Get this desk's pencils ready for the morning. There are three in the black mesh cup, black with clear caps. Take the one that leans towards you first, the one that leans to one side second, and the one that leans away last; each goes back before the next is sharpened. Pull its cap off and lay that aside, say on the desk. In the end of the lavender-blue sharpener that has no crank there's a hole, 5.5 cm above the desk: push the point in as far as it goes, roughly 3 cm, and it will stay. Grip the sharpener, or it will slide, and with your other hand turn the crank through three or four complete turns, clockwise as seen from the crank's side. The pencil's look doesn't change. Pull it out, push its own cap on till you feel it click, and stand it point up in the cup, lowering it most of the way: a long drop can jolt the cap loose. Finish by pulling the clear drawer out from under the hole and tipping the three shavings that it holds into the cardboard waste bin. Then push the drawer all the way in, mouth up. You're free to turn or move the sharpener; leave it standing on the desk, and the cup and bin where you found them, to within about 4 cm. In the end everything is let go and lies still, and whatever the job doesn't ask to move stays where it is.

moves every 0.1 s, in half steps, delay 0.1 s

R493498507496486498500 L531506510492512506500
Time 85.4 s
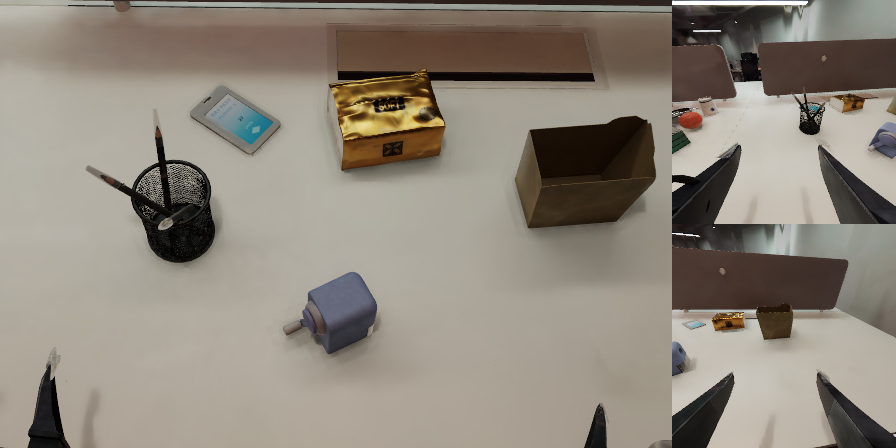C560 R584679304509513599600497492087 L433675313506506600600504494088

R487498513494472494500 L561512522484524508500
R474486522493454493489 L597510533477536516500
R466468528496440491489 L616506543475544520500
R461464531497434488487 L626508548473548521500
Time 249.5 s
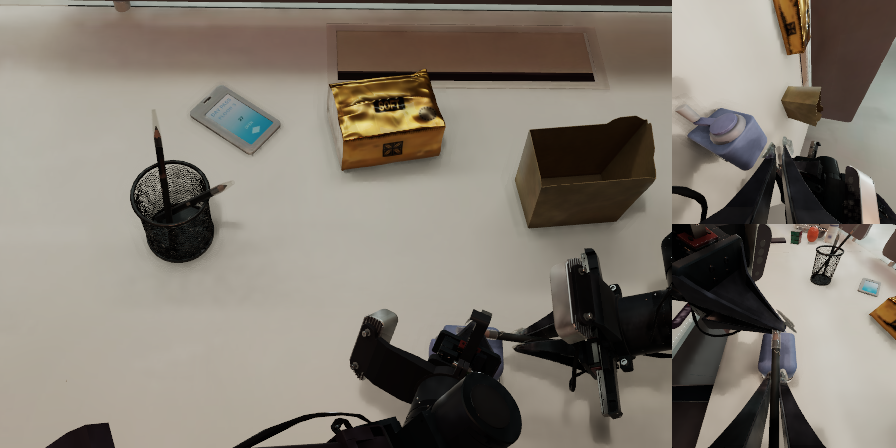C560 R557691326416554502504501600007 L545687328535545582522411540009

R487488499497502509494 L508498494
R487488499498502508494 L508500494
R487488499498500508494 L508498494
R487488499498500508494 L508498494
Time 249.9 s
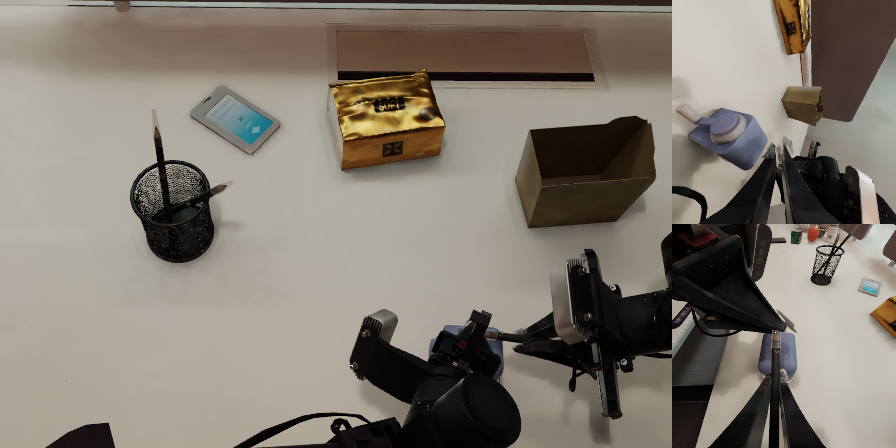C560 R557691326416554502504501600007 L545687328535545582522411540009

R487488499498500508494 L508498494
R487488499497502509528 L508498494
R487488499497502509528 L508498494
R492492498496500505520
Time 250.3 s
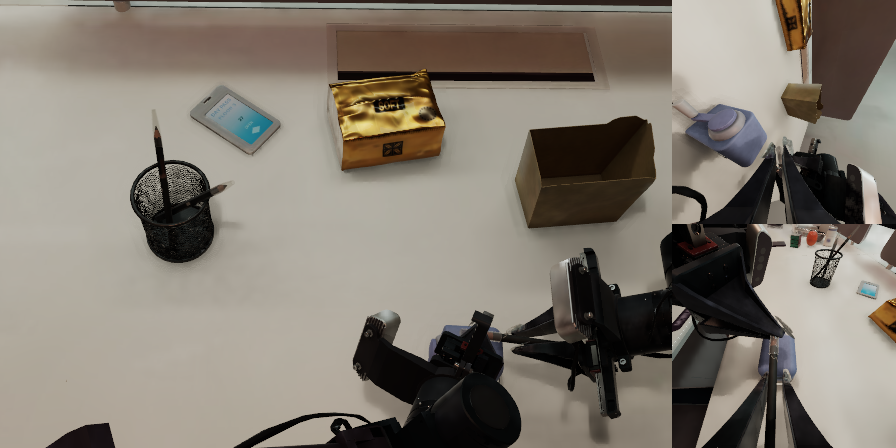C560 R555690326414551503504501600022 L548686326540545580520411540009

R503504498 L480502513503490508492
R503506498 L477502516503490508492
R505506497 L478504515503490508492
R505506497 L480504513504490507492
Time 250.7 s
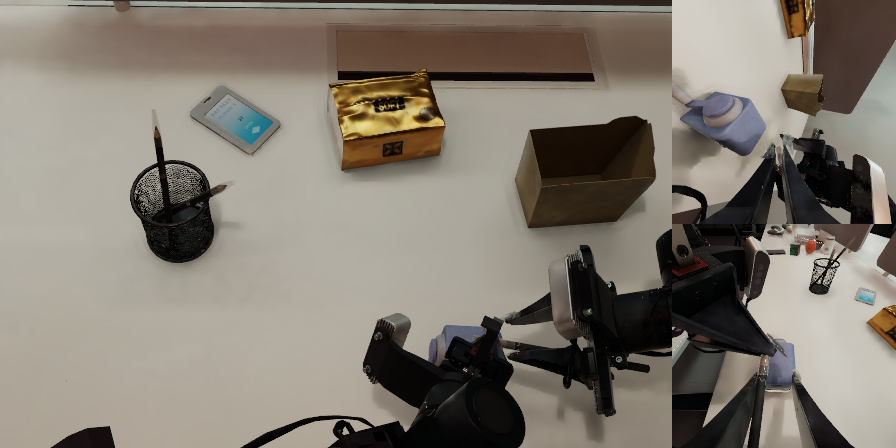C560 R554689327413549503504501600034 L549686325542545579520411540009

R505506497 L478504515504490507492
R505506497 L478502515504490507492
R527480497 L478502515503490505492
R548452496497502495500 L478504515503492508492
R560436493 L461500514503492508492
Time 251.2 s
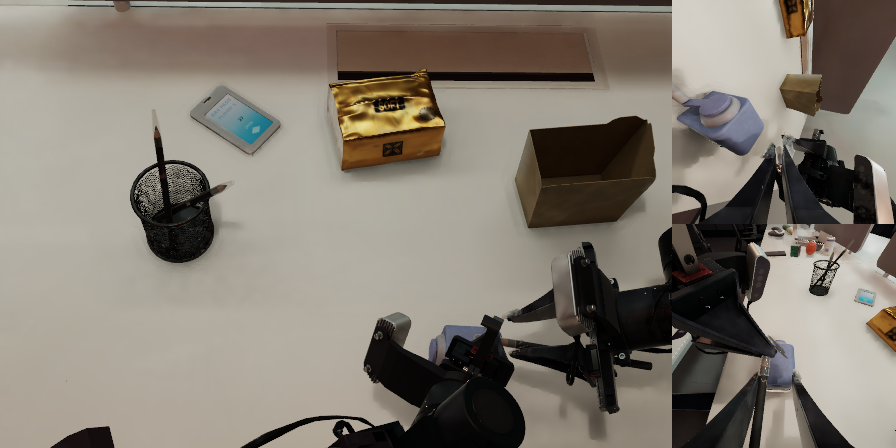C560 R556686327412548502504502600034 L550685325543544579518410540009

R563436494 L443502512501492512492
R540466488497498495500 L415484524505490514492
R517498482491496494500 L393462538509488513492
R506514484491496494500 L372448557513488523492
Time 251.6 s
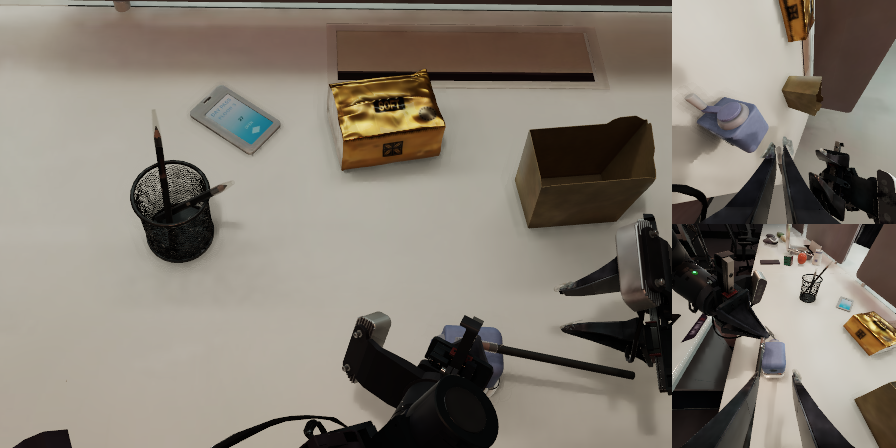C560 R564674328412547507507498600034 L542683324544546577522411540009

R505514487491496494500 L363444566514490532492
R507514488493496493500 L355444571516492538492
R507514488493498493500 L354450570518494541492
R507514488493498493500 L354454567517494544492
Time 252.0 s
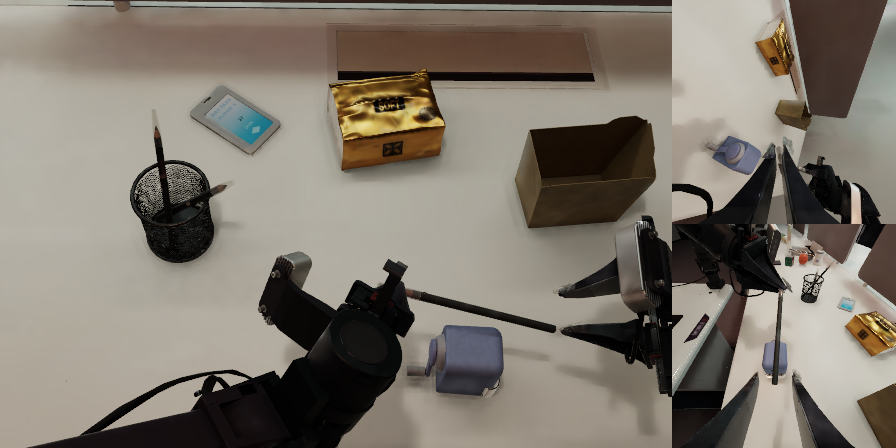C560 R564674328412547506506499600034 L521671334539545580533412534009

R507514488493498493500 L354454567516494545492
R507512488493496493500 L353456565516496545492
R508512490493496493500 L351458565516496545492
R507512488493498493500 L351462562515496548492
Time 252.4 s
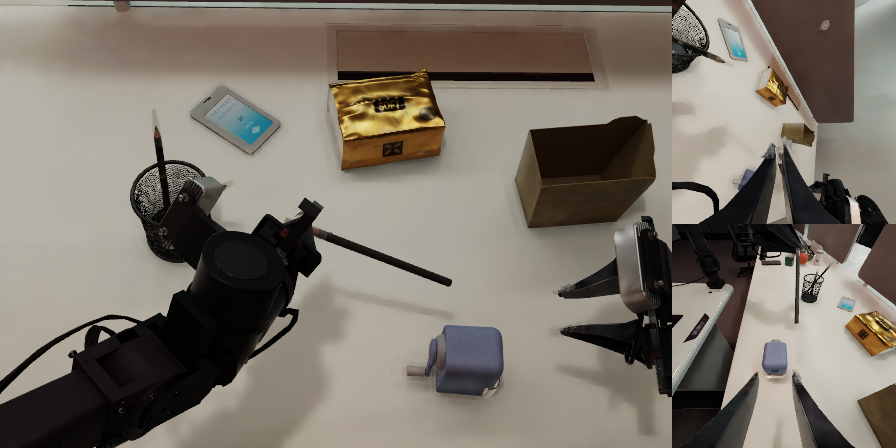C560 R564674328412547506506499600034 L499660345533544584551417524009

R508514487493498493500 L351464562516496549492
R508514487493498493500 L349464563516496549492
R507512488494496492500 L349466563518496548492
R507512488494496492500 L348472561516498549492
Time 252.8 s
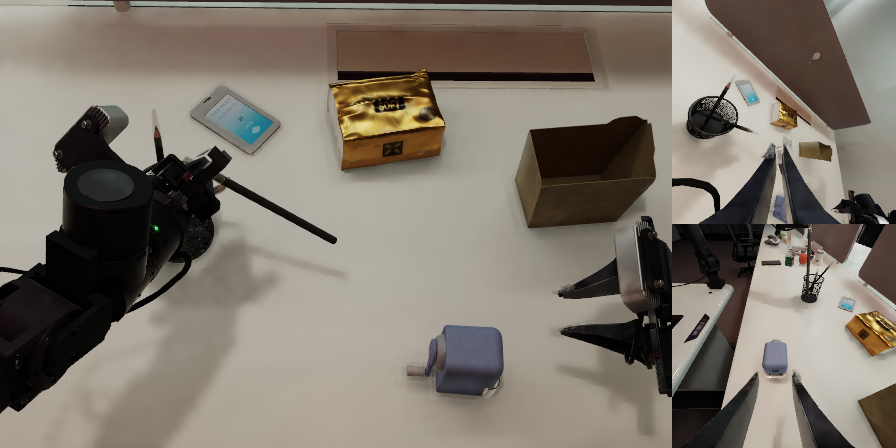C560 R564675328412547506506499600034 L475652355525542587570430514009

R507512488494496492500 L347476560517498551492
R507512488493498493500 L344482559519498553492
R507512488493498493500 L346488561519498553492
R508512490494496492500 L397496541510494537492
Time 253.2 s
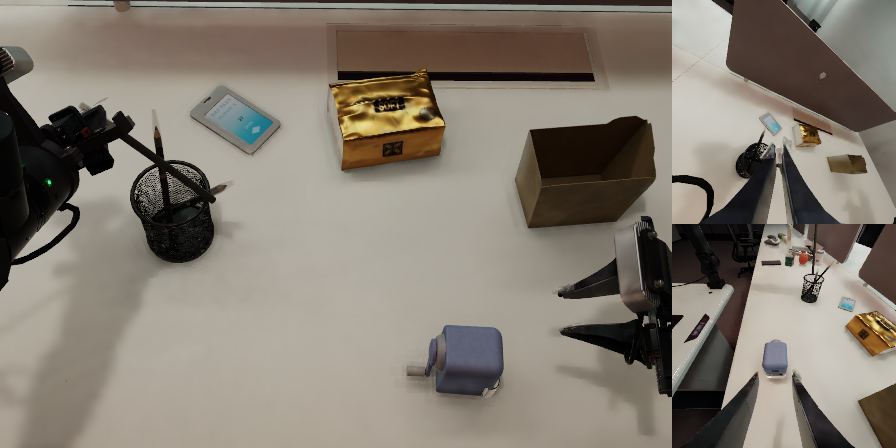C560 R564675328412547506506499600034 L450648366519538591586449503009

R508512490494496492500 L447498519506492520492
R508512487494498492500 L476500507501492509492
R508512487493498493500 L471502507500488507492
R508512487493496493500 L470504506499488506492
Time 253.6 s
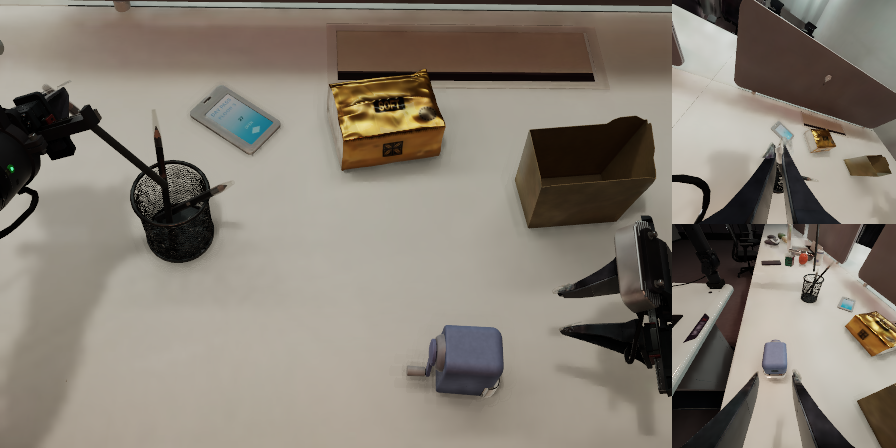C560 R564675328412547506506499600034 L444647369518536592590457499009

R507512488493496493500 L470506506499488506492
R507512488493498493500 L468506507499486506492
R507514488493498493500 L468506507499486506492
R507514488493498493500 L468506507499486506492
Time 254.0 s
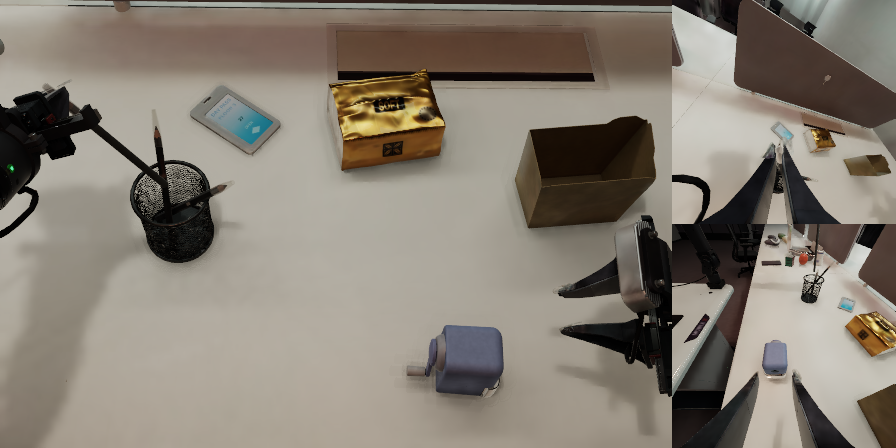C560 R564674328412547506506499600034 L444647369518536592591458498009

R508512490493498493500 L468506507499486506492
R508512490493498493500 L468506507499486506492
R509512489493498493500 L468506507499486506492
R508512490493498493500 L468506507499486506492
R507512488493496493500 L468506507499486506492
R507512488493496493500 L475504505499488506492
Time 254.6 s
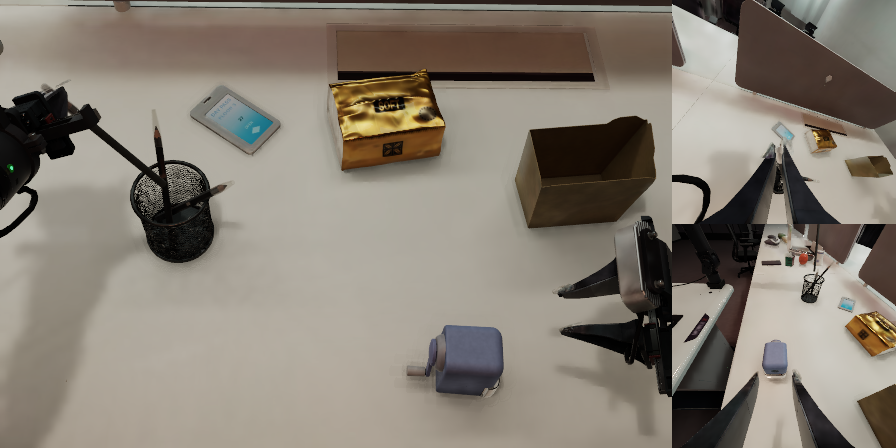C560 R564674328412547506506499600034 L443647369516536592591458500009

R507512488493498493500 L482502502499492503492
R508514487493498493500 L491502501
R509514489493498493500 L494502502
R508512490493496493500 L494502502
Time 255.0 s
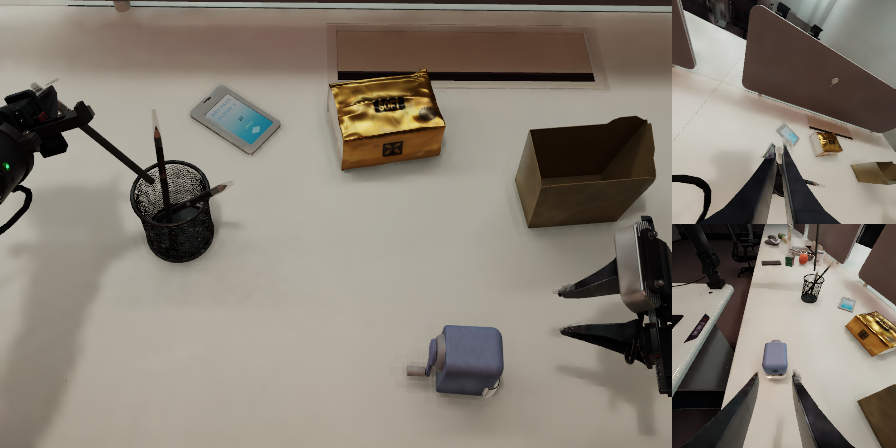C560 R564674328412547506506499600034 L441647369513536592591459503009

R507512488493496493500 L494500502
R507514488493498493500 L493500500
R508514487493498493500 L493500500
R507514488494498492500 L494502499
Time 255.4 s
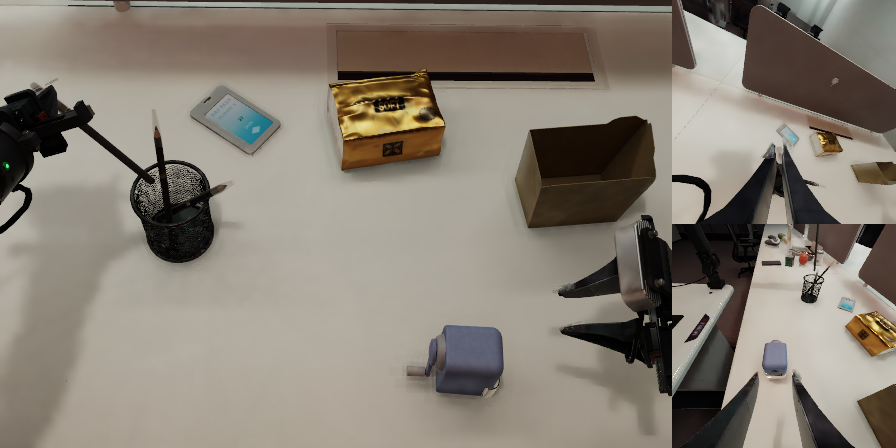C560 R564674328412547506506499600034 L440647369513536592591459503009

R507512488494496492500 L496502501
R507512488494496492500 L496502501
R508512487493498493500 L496502501
R508512487493498493500 L496502501
R507512488493498493500 L496502501
R507512488493496493500 L496502501
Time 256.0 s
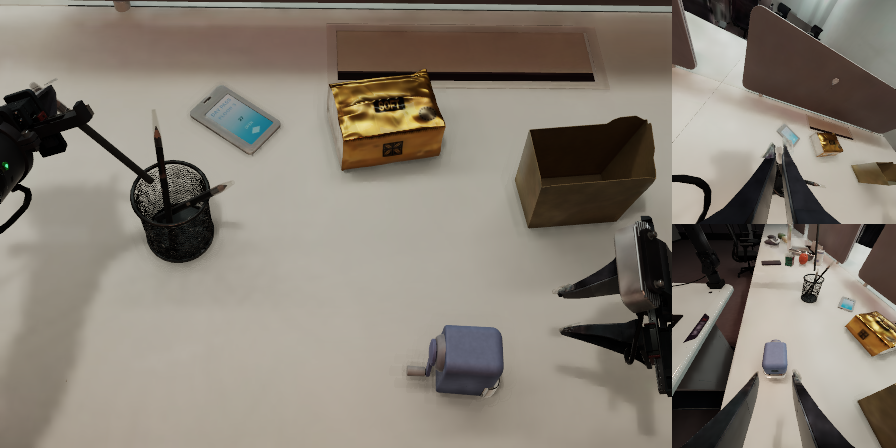C560 R564675328412547506506499600034 L440647369512536592591460504009

R507512488493496493500
R508512487493498493500
R508512487493498493500
R507512488493498493500
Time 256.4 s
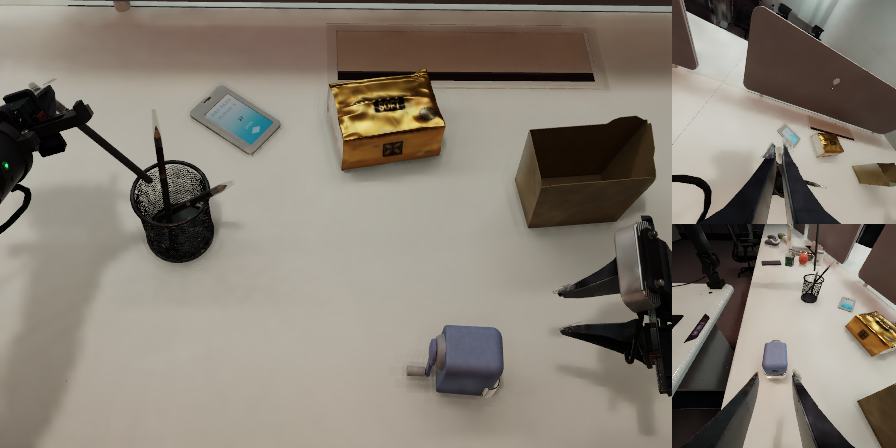C560 R564674328412547506506499600034 L440647369512536592591460504009

R507512488494496492500
R508512490494496492500
R508512490494498492500
R508512487493498493500
R508514487493498493500
R507512488493496493500
R507512488493496493500
R507512488493498493500
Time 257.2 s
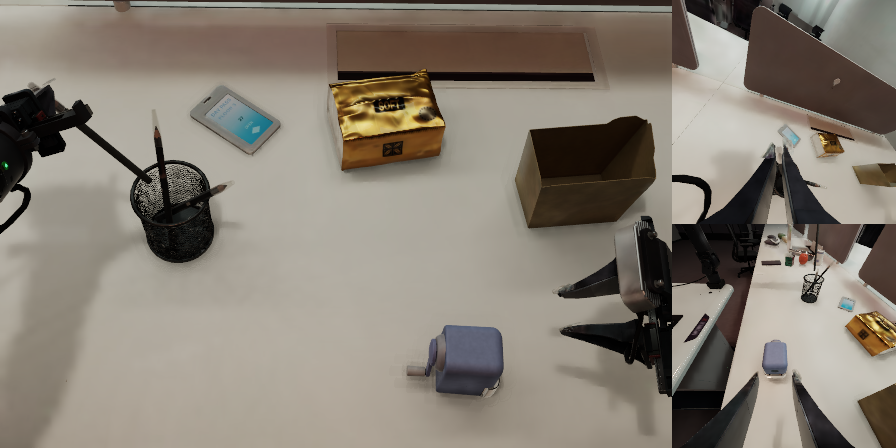C560 R564674328412547506506499600034 L440647369512536592591460504009

R508514487493498493500
R508514487493498493500
R507512488494496492500
R507512488494496492500
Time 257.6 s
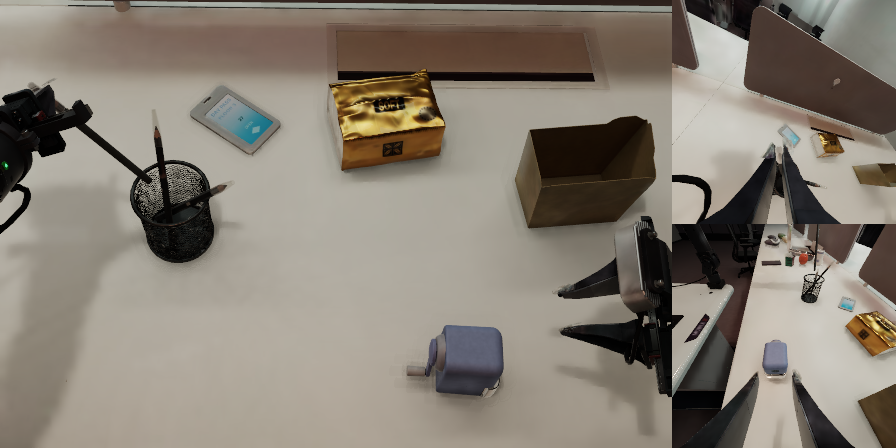C560 R564675328412547506506499600034 L440647369512536592591460504009

R508512490494498492500
R509512489494498492500
R509512489494498492500
R507512488493496493500
R507512488493496493500
R507512488493498493500 L502514492
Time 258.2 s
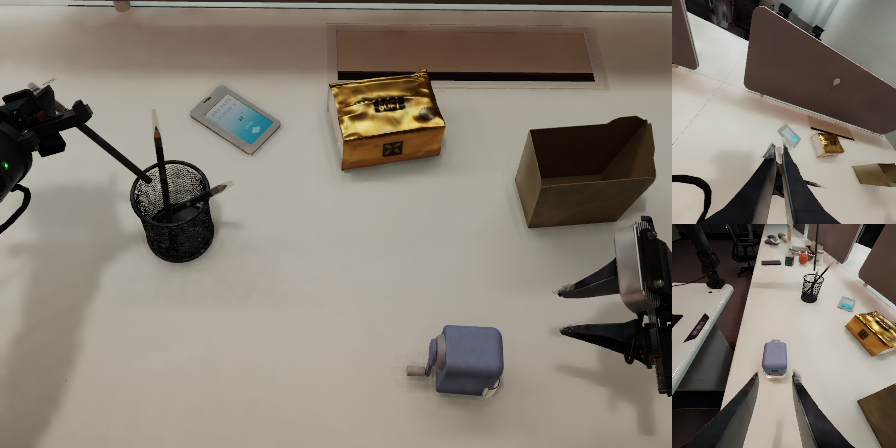C560 R564675328412547506506499600034 L440647369512536592591460504009

R508512487493498493500 L502530484497498502492
R508512487493498493500 L515550490
R507512488493496493500 L528556498
R507512488493496493500 L537562504
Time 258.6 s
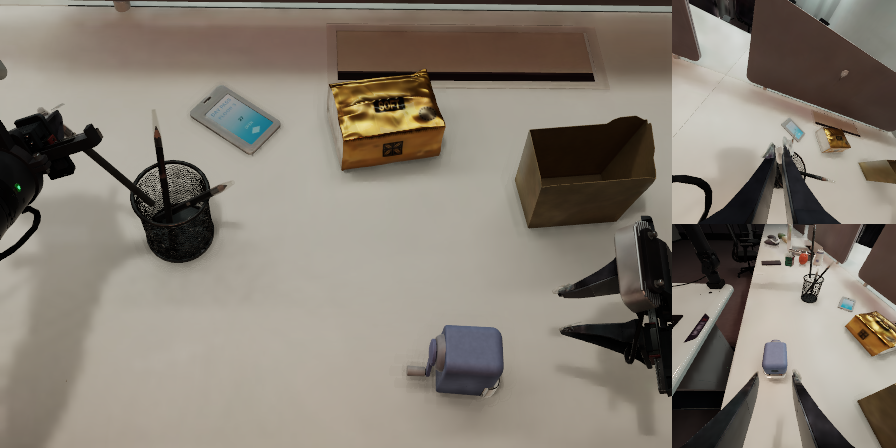C560 R564675328412547506506499600034 L441656367510540591592461506009

R507512488493496493500 L533566506
R508514487493498493500 L527556504507500496492
R508514487493498493500 L520548501508498494492
R507514488493498493500 L509532499510498491492
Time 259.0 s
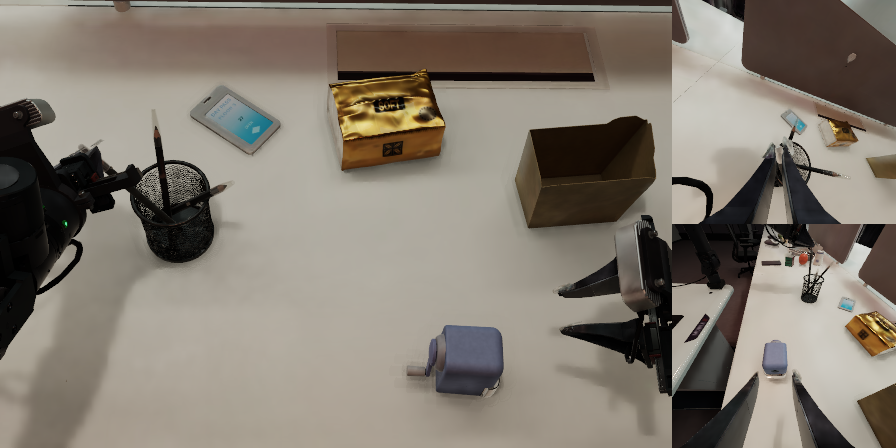C560 R564674328412547506506500600034 L447670367511540591592461506009

R507512488494496492500 L503520498512498489492
R508512490494496492500 L498514497511498488492
R508512490494498492500 L497514495511498488492
R508512487493498493500 L501508497509500492492
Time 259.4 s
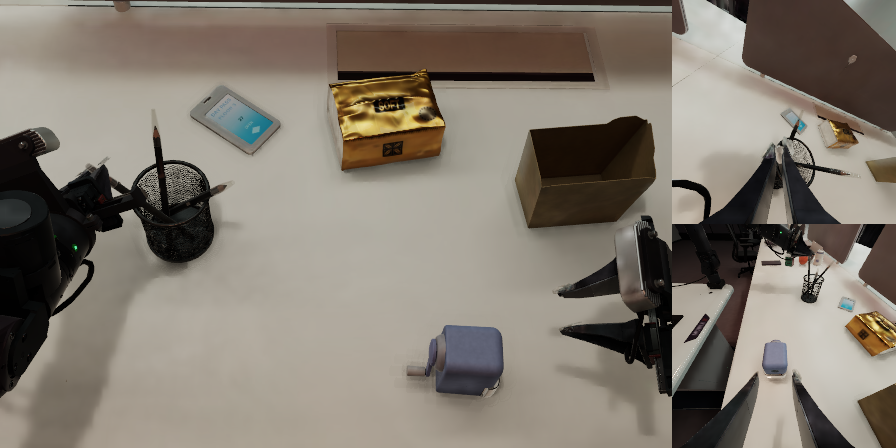C560 R564674328412547506506499600034 L447676366511535593589455506009

R508514487493498493500 L502500499505500497492
R508512487493496493500 L503494501
R507512488493496493500 L503494501
R507512488493496493500 L503496501502502499526
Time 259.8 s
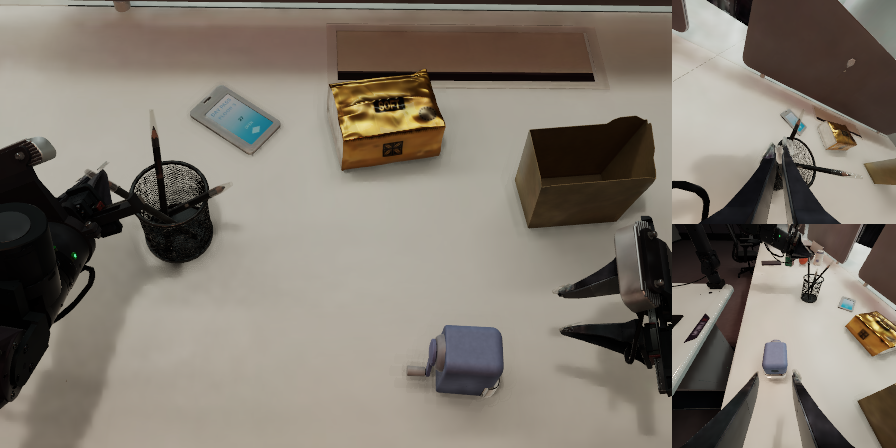C560 R564674328412547506506499600034 L446677366511533594588453506009

R507514488493498493500 L503496501502502499526
R508514487493498493500 L503494501502502499520
R508514487493498493500 L504494499
R507512488494496492500 L504496499
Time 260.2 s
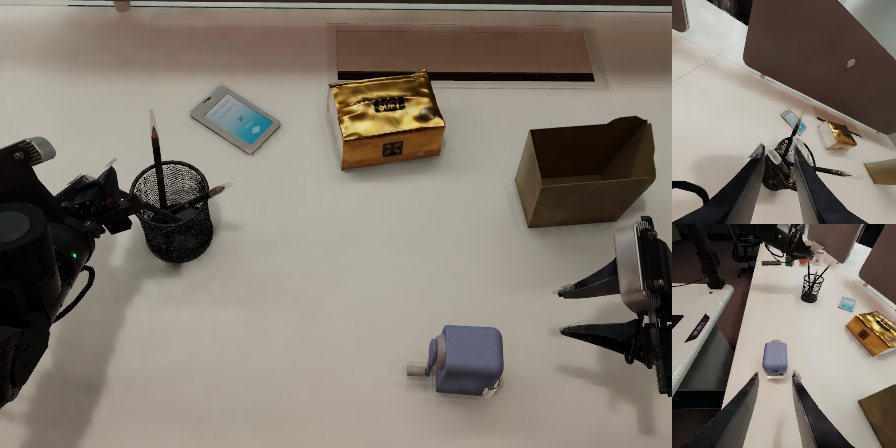C560 R564675328412547506506500600034 L446677366511533594588453506034

R507512488494496492500 L504496499
R508512490494498492500 L504494499
R509512489494498492500 L504494499
R508512490494498492500 L504496499
R507512488493496493500 L502490482
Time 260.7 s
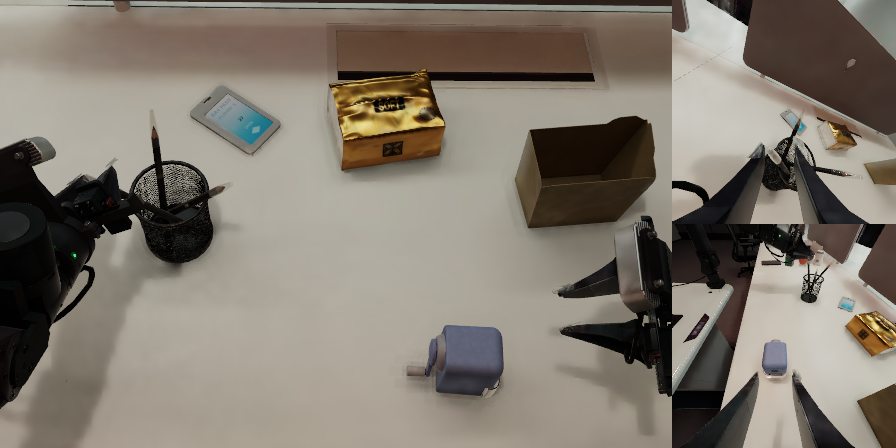C560 R564675328412547506506499600034 L446677366511533594588453506034

R507512488493496493500 L499484462
R508512487493498493500 L506476462487504506500
R508512487493498493500 L515474473472506516500
R507512488493498493500 L527482508456510527500
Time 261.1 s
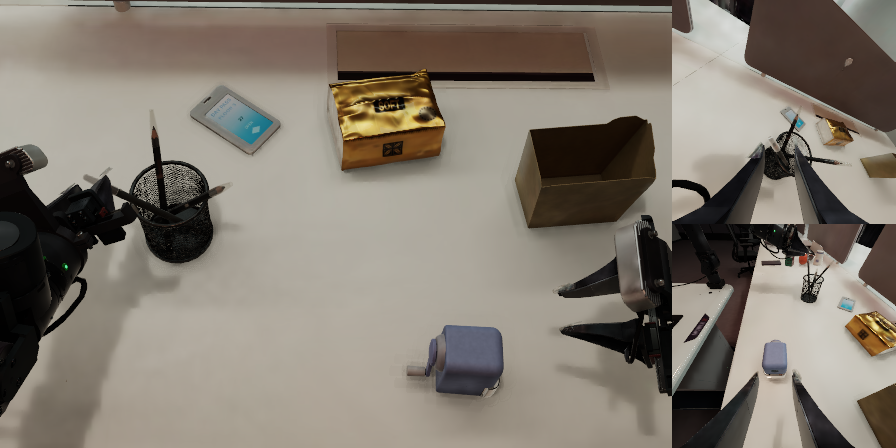C560 R564674328412547506506499600034 L447673361511536592589455507034

R507512488494496492500 L532496536446512534500
R507512488494496492500 L535508549438512537500
R508512487494498492500 L533514545435512539500
R508512487493498493500 L531510542435512539500
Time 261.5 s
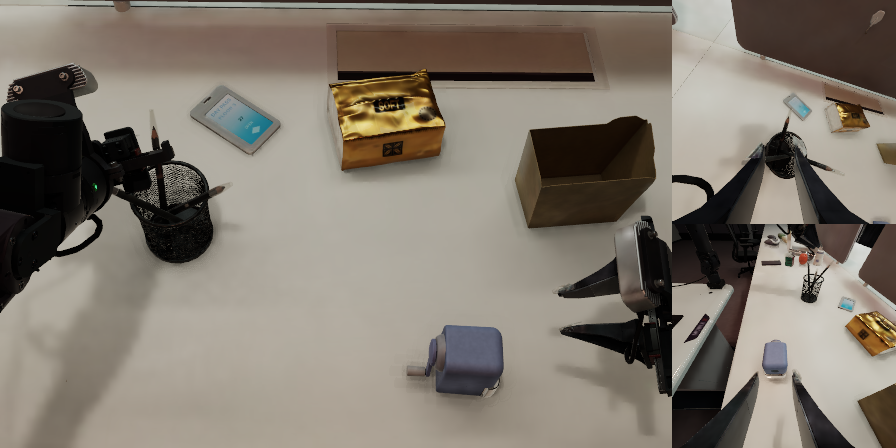C560 R564675328412547506506499600034 L453669370508564576596475511034

R507512488493496493500 L529510539435512539500
R507512488493496493500 L515514512456508527500
R507512488493498493500 L500518483476504514500
R508514487493498493500 L493504483492500506500
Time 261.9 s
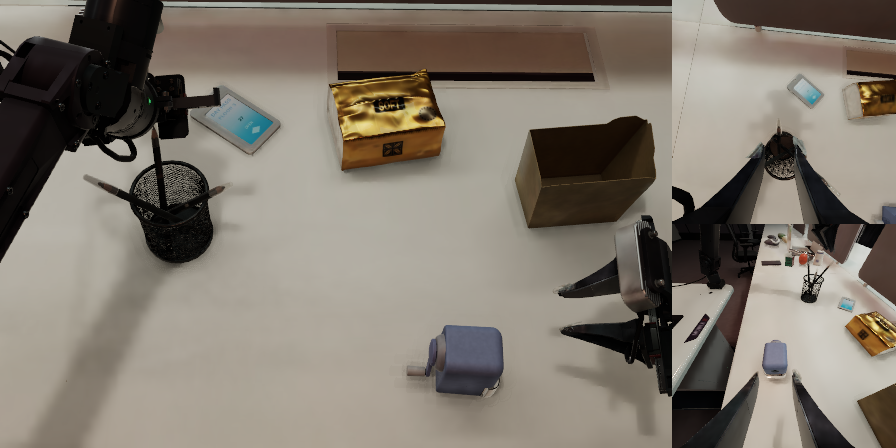C560 R564674328412547506506499600034 L458670378498585553599497510034

R509514489493498493500 L497494495
R508512490494496492500 L498498497
R507512488494496492500 L498498497
R507512488493496493500 L498496497
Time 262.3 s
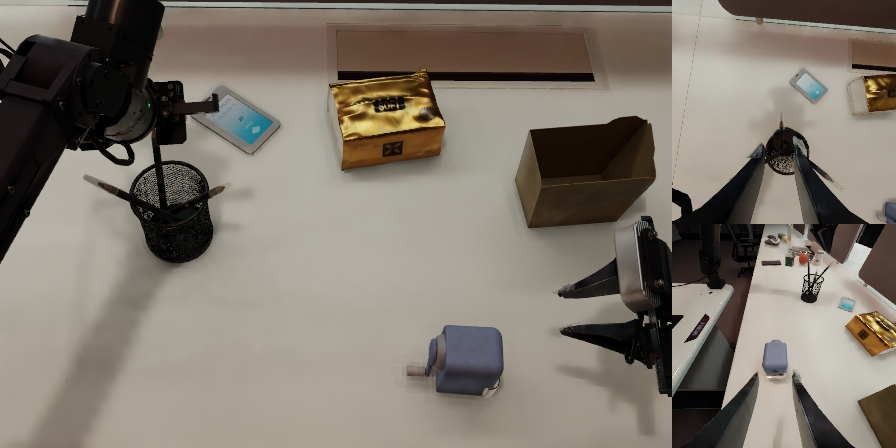C560 R564674328412547506506499600034 L458670377497586551600498510034

R508514487493498493500 L499496498
R508514487493498493500 L499494498
R507514488493498493500 L499494498
R508512490494496492500 L499494498
R508512490494496492500 L499494498
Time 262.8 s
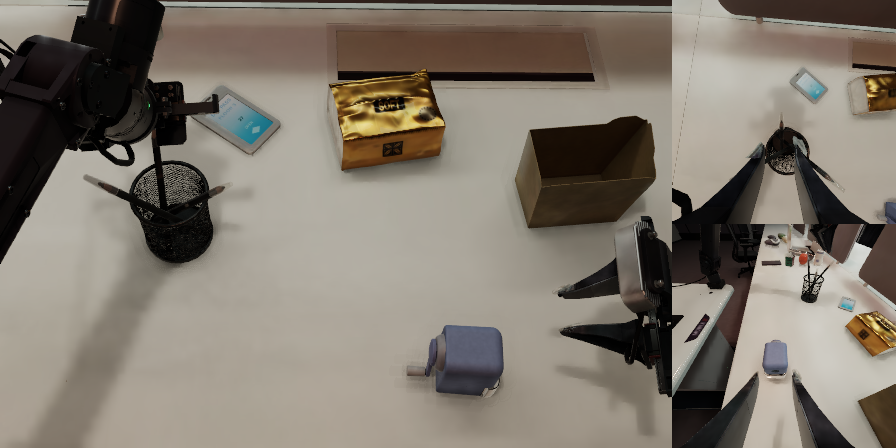C560 R564675328412547506506499600034 L458670377497586551600498510034

R507512488493498493500 L498496497
R508514487493498493500 L498496497
R508514487493498493500 L498496497
R507512488494496492500 L499496498
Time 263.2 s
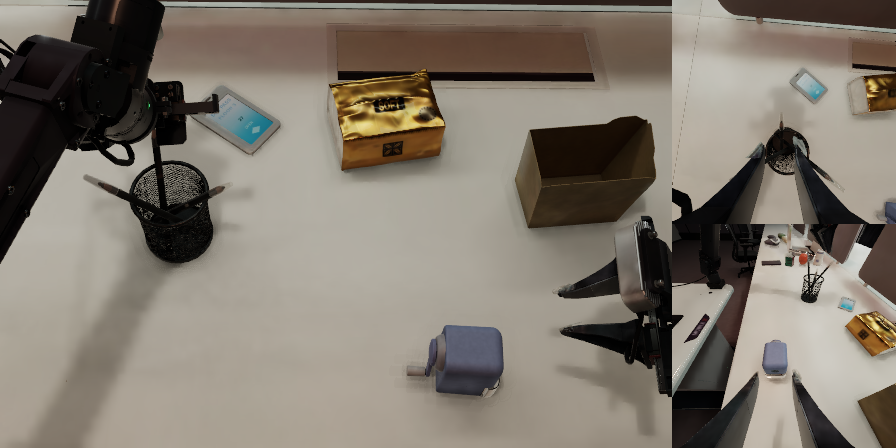C560 R564675328412547506506499600034 L458670377497586551600498510034

R507512488494496492500 L499496498
R508512490494498492500 L500512510
R508512490493498493500 L500528522
R508512490493498493500 L499546534
R508512487493496493500 L499554537
